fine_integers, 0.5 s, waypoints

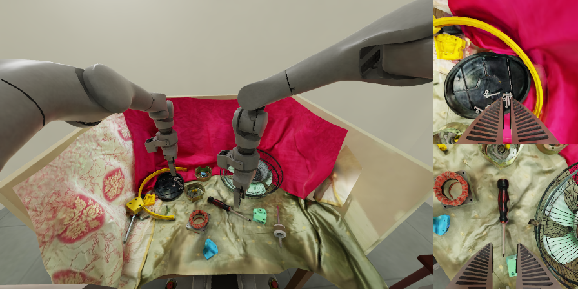R 285 -67 93, 0 0 -100, 86 -51 0, 44. L 488 242 54, 1 0 -100, 99 15 1, 11. Base. Camera -118 25 614, 84 0 -54, -1 -100 0
28517,-6664,9342,27316,15517,-34,4406,48821,24155,5374,20427,23823,117,1117,0,0,0

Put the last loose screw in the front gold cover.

28526,-6651,9340,27317,15518,-21,4482,48920,24130,1748,20485,23757,140,1106,-1,1,0
